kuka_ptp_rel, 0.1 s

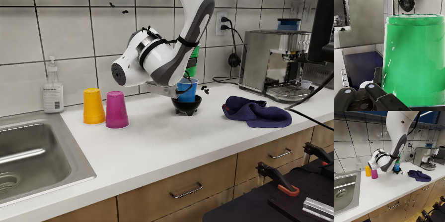R joints 16 45 6 -99 -91 85 141, 674 -31 219, 32 -95 0, 95 32 -1, 73. Camera -131 572 385, 79 -50 -35, -54 -84 0

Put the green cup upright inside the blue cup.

PTP_REL {A1 0.15, A2 1.37, A3 -0.02, A4 0.73, A5 0.04, A6 -0.09, A7 0.64}
GRIP(72.9)
